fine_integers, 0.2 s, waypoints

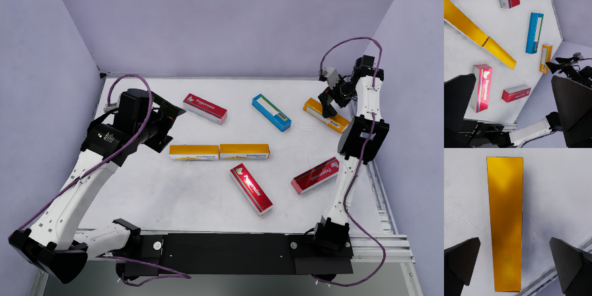R 534 -430 80, 38 35 -85, 74 -67 6, 91. L 286 149 318, 74 -20 -64, 50 -48 72, 91. Camera -160 6 960, 49 1 -87, 0 -100 -1
53450,-43038,7992,-26133,-11904,-7678,9100,28595,14859,31778,21474,11203,8229,9068

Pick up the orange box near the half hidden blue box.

53515,-42063,3615,-26063,-11404,-7198,9140,28605,14876,31787,21460,11205,8250,9108
